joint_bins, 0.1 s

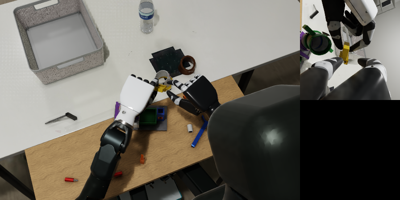R joints -22 -5 10 -39 -74 7 41, 442 -59 261, 73 63 -26, 44 -15 88, 25, tips -21 53 216, -14 93 210, -21 60 145, -42 70 137, -64 81 133. L joints -39 19 -26 -15 56 -5 -18, 461 -32 244, 24 -81 -53, 54 -34 77, 10, tips 25 102 182, 18 135 180, 26 99 132, 45 106 120, 66 117 112. Camera -4 184 1107, 44 -18 -88, -38 -93 0

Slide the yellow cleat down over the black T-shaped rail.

131 126 125 125 127 128 130 86 128 128 128 128 128 128 128 128 128 128 128 128 128 128 128 125 130 132 132 112 129 118 0 128 128 128 128 128 128 128 128 128 128 128 128 128 128 128
